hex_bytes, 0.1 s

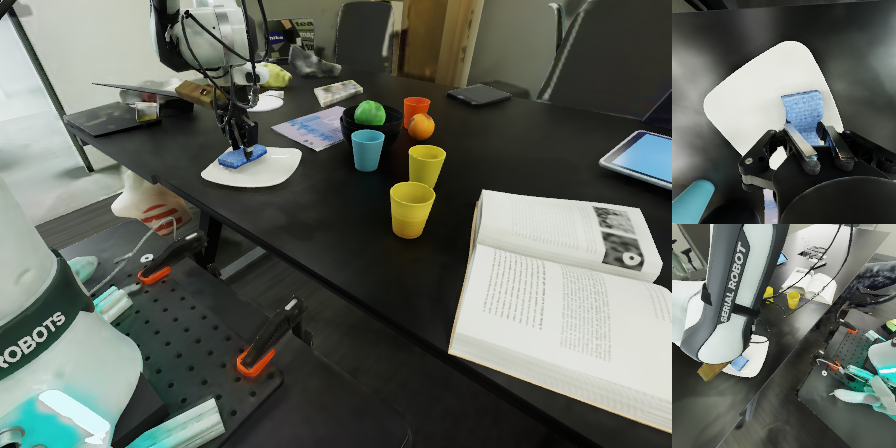R -236 366 801, 1 100 1, -74 0 68, 47. Camera 395, 0 59 81, 100 0 0

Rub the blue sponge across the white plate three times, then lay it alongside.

80280F7E6800800800EA7
